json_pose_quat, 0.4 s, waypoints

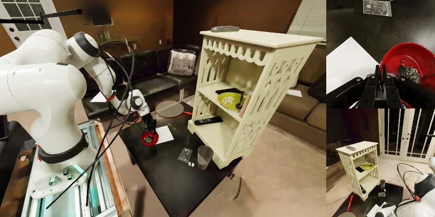R 430 202 107, 17 -51 -84, -86 -49 12, 8. Camera 138 -423 832, 41 70 -59, 85 -52 -2
{"arm": {"position": [0.430, 0.202, 0.107], "rotation": [0.189, 0.839, -0.468, 0.205], "gripper": 0.008}}

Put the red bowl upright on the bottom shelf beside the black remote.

{"arm": {"position": [0.543, 0.138, 0.152], "rotation": [0.153, 0.920, -0.284, 0.223], "gripper": 0.000}}
